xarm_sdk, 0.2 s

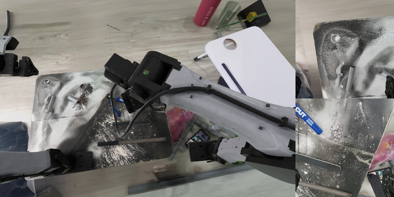R 214 -21 148, 14 0 -99, 34 -94 5, 93. L 338 422 159, 20 0 -98, -4 -100 -1, 93. Camera 85 -6 609, 27 -5 -96, -7 -100 4
right.set_servo_cartesian([214.2, -20.6, 148.0, 177.3, -7.4, 20.0])
right.set_gripper_position(843)
left.set_servo_cartesian([338.2, 422.3, 159.3, -179.5, -11.3, -2.3])
left.set_gripper_position(843)

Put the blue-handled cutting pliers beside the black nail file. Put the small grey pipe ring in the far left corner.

right.set_servo_cartesian([228.2, -22.6, 161.4, 177.6, -11.1, 19.5])
right.set_gripper_position(850)
left.set_servo_cartesian([338.9, 420.9, 157.1, -179.5, -11.1, -2.4])
left.set_gripper_position(848)
